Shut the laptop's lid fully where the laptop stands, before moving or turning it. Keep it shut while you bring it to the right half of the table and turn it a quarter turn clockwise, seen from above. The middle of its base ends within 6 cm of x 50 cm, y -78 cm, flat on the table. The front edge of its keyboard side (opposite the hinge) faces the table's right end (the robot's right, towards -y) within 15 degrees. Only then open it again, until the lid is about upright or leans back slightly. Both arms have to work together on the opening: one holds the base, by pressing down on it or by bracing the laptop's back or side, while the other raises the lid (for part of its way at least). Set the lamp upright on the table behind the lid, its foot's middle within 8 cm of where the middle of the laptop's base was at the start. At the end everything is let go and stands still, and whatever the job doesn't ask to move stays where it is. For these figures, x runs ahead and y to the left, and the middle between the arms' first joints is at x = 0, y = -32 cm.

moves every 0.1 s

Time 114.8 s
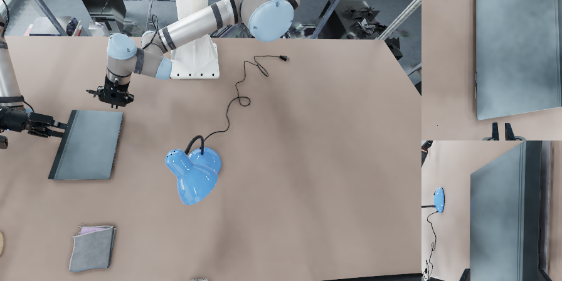C566 R360662329576564505436576497087 L395662362455589493411455497013

R497499498 L502509507
R497501498 L502509507499500500494
R498502498 L502509507499500500494
R499503499 L502508506499500500493
R500503499 L501507506
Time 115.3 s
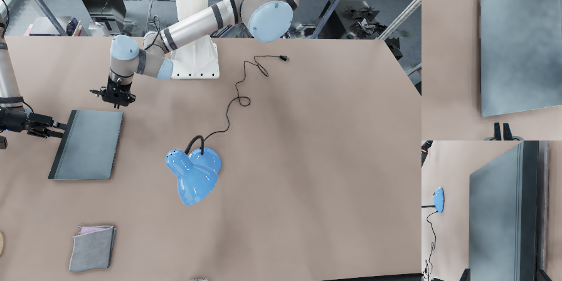C566 R359662329576564505436577497087 L396665364455589493411455497007

R502502499 L501506505
R504502499 L501506505
R505501499 L501505504
R506500500 L501505503
R506500500 L501505503500500500490
